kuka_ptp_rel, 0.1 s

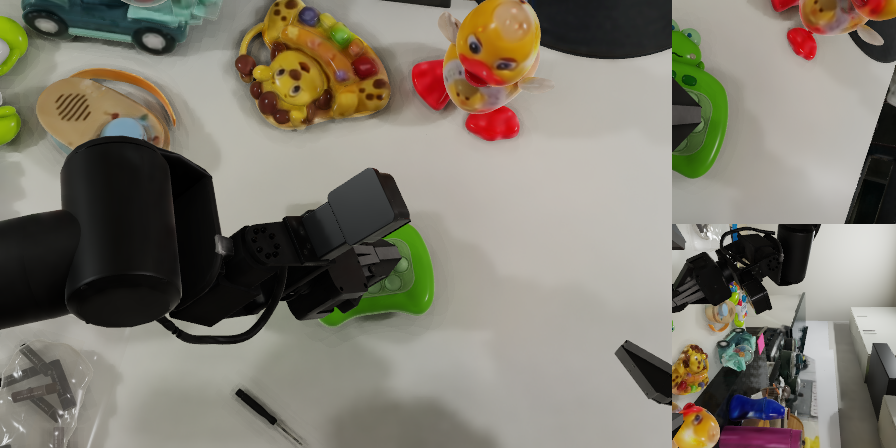R joints 19 -97 27 -116 -68 -43 28, 354 -224 254, 42 90 -9, 90 -43 0, 106. L joints -53 38 -73 -115 70 52 18, 390 -36 71, 33 -56 -76, -86 -50 0, 0. Camera 150 -26 954, 29 4 -96, 13 -99 0

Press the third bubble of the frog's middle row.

R: GRIP(106.2)
L: PTP_REL {A1 -0.53, A2 0.08, A3 0.74, A4 -0.84, A5 1.70, A6 1.08, A7 0.90}
